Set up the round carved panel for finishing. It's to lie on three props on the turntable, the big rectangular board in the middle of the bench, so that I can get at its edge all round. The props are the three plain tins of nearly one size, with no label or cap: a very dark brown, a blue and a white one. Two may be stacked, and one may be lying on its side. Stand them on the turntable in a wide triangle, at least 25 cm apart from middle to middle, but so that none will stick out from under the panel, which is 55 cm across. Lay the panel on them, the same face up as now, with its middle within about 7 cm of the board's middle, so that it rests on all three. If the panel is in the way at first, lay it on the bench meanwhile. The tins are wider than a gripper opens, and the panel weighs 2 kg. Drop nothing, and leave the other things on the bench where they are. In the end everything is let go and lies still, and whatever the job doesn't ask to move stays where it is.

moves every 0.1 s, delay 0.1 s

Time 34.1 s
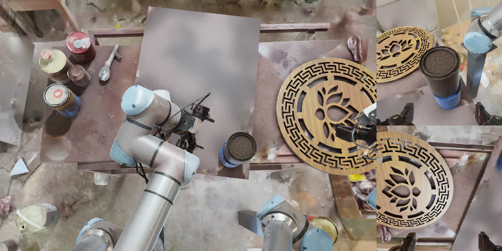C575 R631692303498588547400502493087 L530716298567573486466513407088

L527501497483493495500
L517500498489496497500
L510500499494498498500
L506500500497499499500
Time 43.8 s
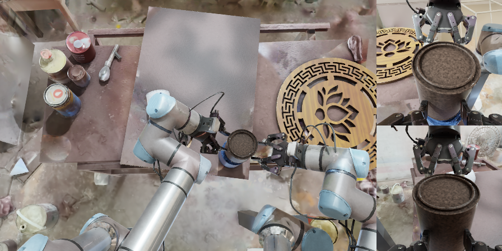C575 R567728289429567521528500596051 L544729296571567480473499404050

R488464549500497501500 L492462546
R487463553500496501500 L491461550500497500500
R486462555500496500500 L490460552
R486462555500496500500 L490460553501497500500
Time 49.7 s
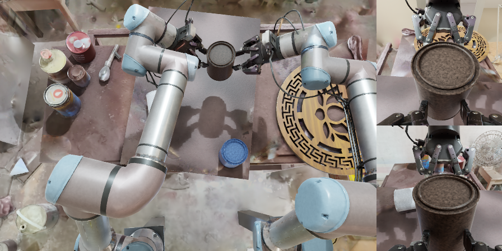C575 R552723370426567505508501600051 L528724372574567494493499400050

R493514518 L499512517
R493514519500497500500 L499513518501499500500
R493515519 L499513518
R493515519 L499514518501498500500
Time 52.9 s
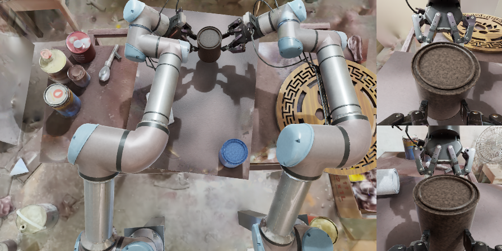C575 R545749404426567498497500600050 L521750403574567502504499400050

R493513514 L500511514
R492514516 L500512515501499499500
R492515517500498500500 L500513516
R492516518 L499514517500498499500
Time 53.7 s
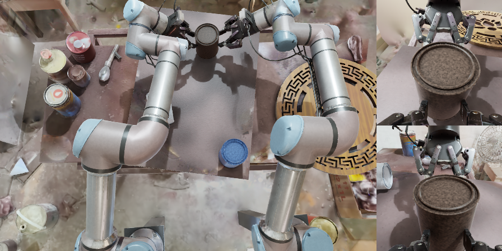C575 R544756412426567496495500600050 L520756411574567504506499400050

R494523507 L502521507
R495520504 L502517504
R495517502 L503515503
R496515501 L503512501
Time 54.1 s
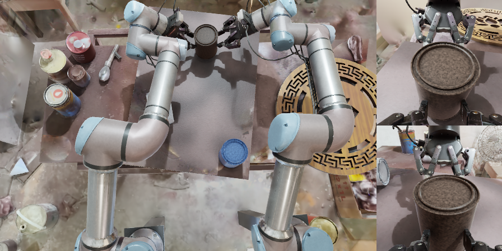C575 R543761414426567495494501600050 L519761412574567504507499400050

R497513500 L502511501
R497513500 L502510500
R497511499 L502509500
R498510499 L502507499
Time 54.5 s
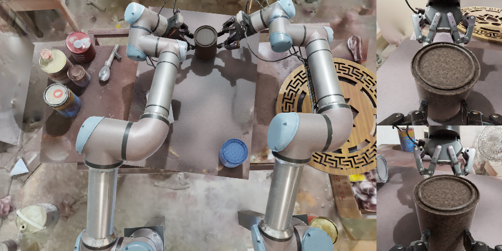C575 R543763414426567495494500600050 L519764413574567505507499400050

R498507499 L501505499
R499506499 L501504499
R500504500 L499502499
R502503500 L497502500
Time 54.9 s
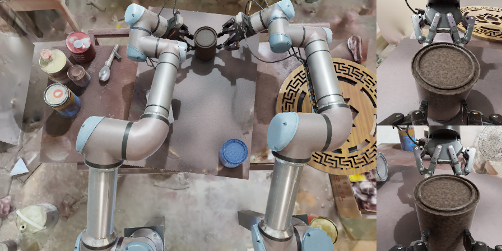C575 R543764414426567495494500600050 L519765412574567504507499400050

R506498500 L493497499
R510494501 L489492499
R514486501 L486484499
R516477502 L485476499
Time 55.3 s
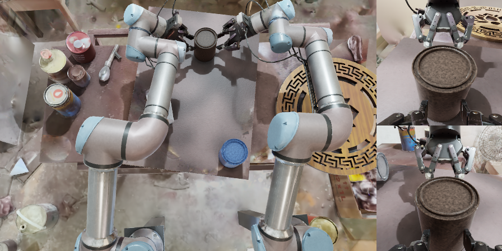C575 R544764414426567495494501600050 L517765412574567504506499400050

R514460502 L486458500
R513445502 L488444500
R511434502501500500489 L490433500501499500490
R509427501501500500489 L492425500501499500490
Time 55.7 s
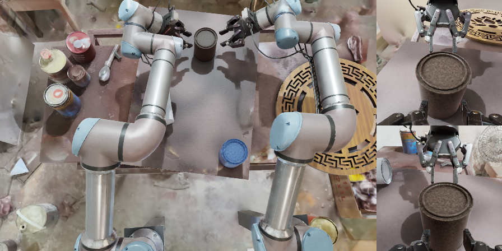C575 R547757414426567495494501600050 L514757412574567504506499400050

R508423501501500500489 L493422499501499500490
R508421501 L493420499
R506439500 L494438499501500500494
R504458500 L496457499
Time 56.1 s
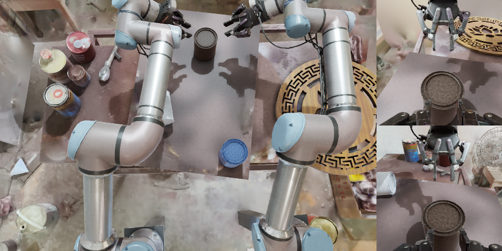C575 R549737415426567495494500600039 L513737412574567505507499400040

R502475500 L498474500
R501487500 L499485500
R501493500 L500491500
R501496500 L500494500
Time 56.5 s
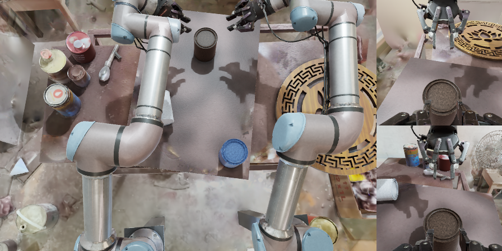C575 R550731414426567495494500600039 L512732412574567505507500400040

R501498500 L500496500
L500498500
hold
hold
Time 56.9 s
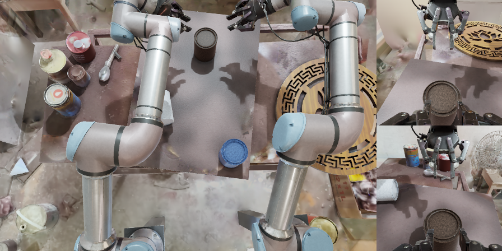C575 R550731414426567495494500600039 L512730412574567505507500400040

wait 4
L493505495497500502500
L473514482493498504500
L446526459486497508500
L416538430478496512500
L427533436480497511500
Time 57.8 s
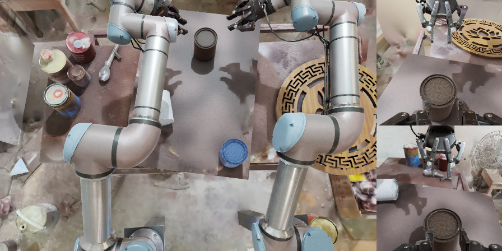C575 R550731414426567495494500600039 L506733408572569503508495400040

L411538409475498512500
L434528428481499509500
L422531401476499510500
L415530377472500510500
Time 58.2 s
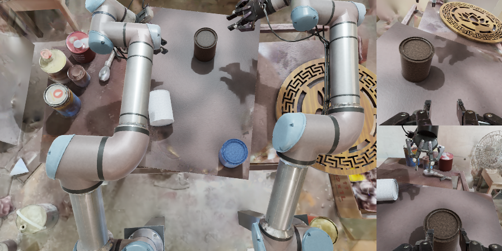C575 R550731414426567495494500600039 L485743388565576489512476404040

L431524396476500508500
L431521382475501507500
L441516385476501505500
L452511400480501504500
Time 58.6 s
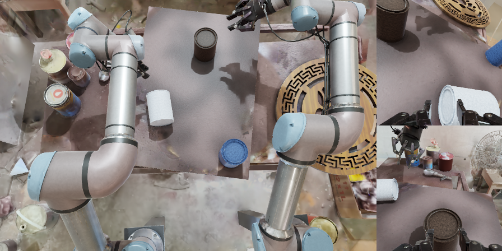C575 R550731414426567495494500600039 L469748364560576475514460410040

L467507427485501503500
L480503454491501502500
L490502475495501501500
L495501488
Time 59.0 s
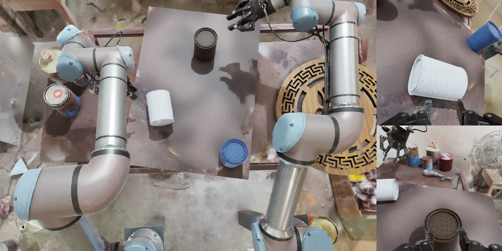C575 R550731414426567495494500600039 L459750344557574464515448416040

L497500494
L499500497
hold
hold
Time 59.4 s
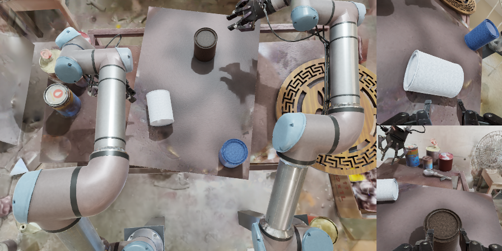C575 R550731414426567495494500600039 L458751343557573463514447417040

hold
R485505489496499499500
R450518458487496497500
R406535411474493493500
R413533416476493493500
R390542375468491488500
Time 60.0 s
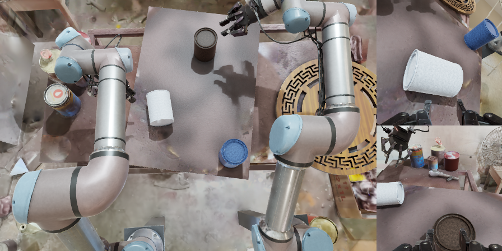C575 R540735406427567487491509599039 L458751342557573463514447417040

R418532400476493490500
R408538368471491486500
R432528397478493489500
R432530380476492486500
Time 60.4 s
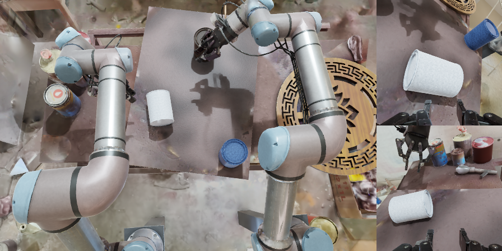C575 R514745376436568464486536592039 L458751343557573463514447416040

R452521410483493489500
R460518419485494490500
R474512444490496493500
R485507464494497495500
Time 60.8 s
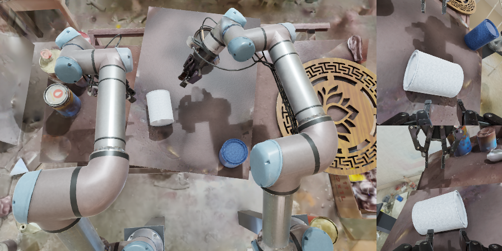C575 R502750355444567451485550585039 L458750343557573463514447416040

R492504479497498497500
R496501489
R498500494
R499500497
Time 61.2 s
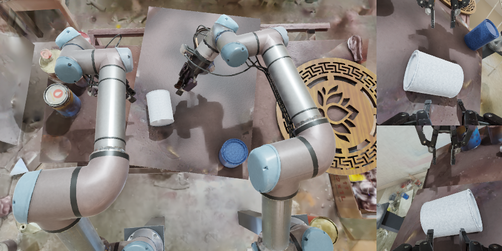C575 R500751350446567448485553584039 L458750343557574463514447416040

hold
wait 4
R501505499 L502505499
R502510496500501500500 L505511498
R502515494 L507516496
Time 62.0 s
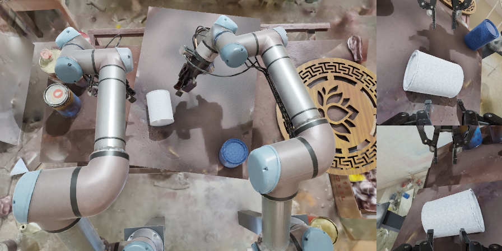C575 R500752350447567448485553583039 L459751343557574463514447416040

R503518493500502500500 L509520495500501500500
R503520492 L510521494
R503517494 L509517495
R501518494 L508518495
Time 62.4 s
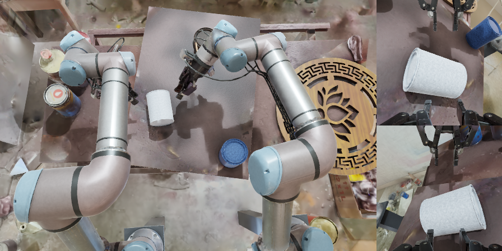C575 R501756348446567449486553584039 L461756342557573463514447416040

R499519494 L507518495
R498521494 L507519495
R497522493 L507521494
R497518494 L506517495
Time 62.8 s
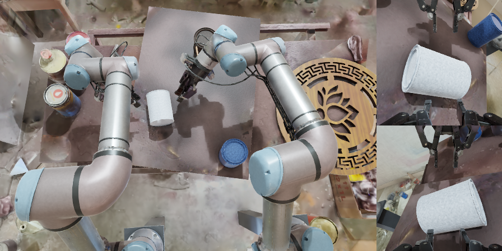C575 R501760346446567449487553584039 L462760340557574463514447416040

R496518494 L505517495
R496518495 L505517495
R496518495 L505517495
R497518495 L505517496
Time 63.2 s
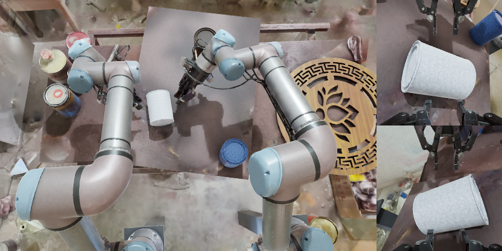C575 R500764345446567449487553584039 L463764339556574463514447416040

R497519495 L505517496
R497518495 L504516496
R497516495 L504514496
R497515496 L504513496
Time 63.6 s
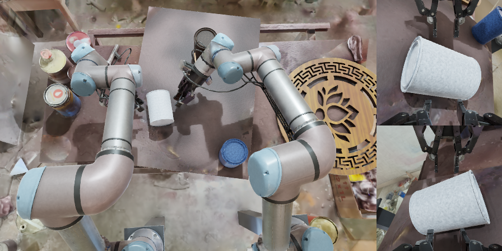C575 R499767344446567449487553584039 L464768339556574463514447416040

R497514496 L504511497
R497513497 L504510497
R497512497 L504509498
R497511497 L503509498
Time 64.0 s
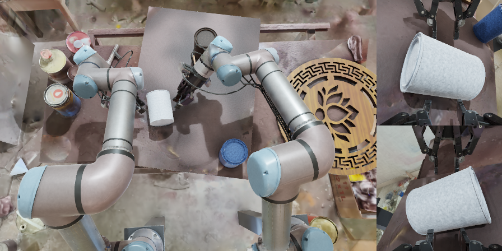C575 R499770343446567449487553584039 L465770338556574463514447416040

R498510497 L503508498
R498509498 L502507498
R498508498 L503506498
R497507498 L503505498
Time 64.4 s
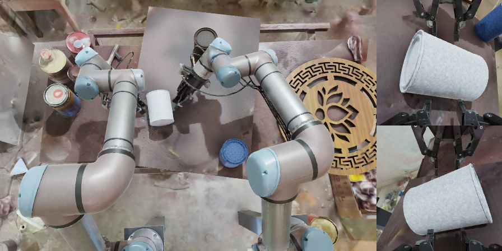C575 R498772342446567449487553584039 L466772337556574463514447416040

R497507498 L503505499
R497506498 L503504499
R497506499 L503504499
R497506499 L503504499
